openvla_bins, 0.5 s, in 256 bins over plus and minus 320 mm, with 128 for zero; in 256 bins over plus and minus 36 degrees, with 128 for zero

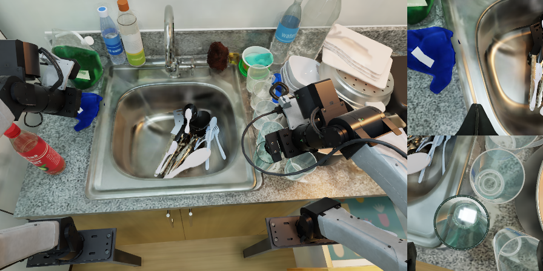R 209 16 649, -16 11 98, 93 -30 19, 96. L -329 -86 649, 8 -8 99, 98 17 -6, 0. Camera 733, 4 -49 -87

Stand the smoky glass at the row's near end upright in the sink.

127 133 137 126 127 123 254 128 128 128 128 128 128 0
